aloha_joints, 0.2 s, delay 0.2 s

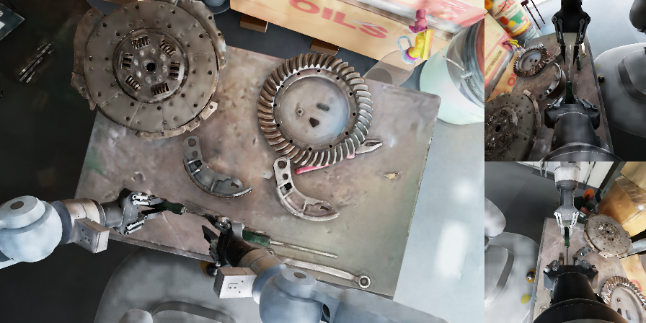R joints 13 37 -82 133 41 -37 5, 271 24 154, 22 58 -79, 97 -1 26, 26. L joints 31 -11 37 -129 -13 24 25, 279 130 116, 22 -51 -83, -97 0 -26, 23. Camera 362 -36 995, 6 2 -100, 25 -97 -1
[0.543, -0.195, 0.654, -2.259, -0.235, 0.416, 0.432, 0.22, 0.222, 0.643, -1.433, 2.327, 0.712, -0.650, 0.089, 0.25]

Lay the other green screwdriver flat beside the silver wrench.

[0.543, -0.195, 0.654, -2.260, -0.235, 0.416, 0.432, 0.00, 0.186, 0.705, -1.437, 2.273, 0.712, -0.644, 0.121, 0.27]
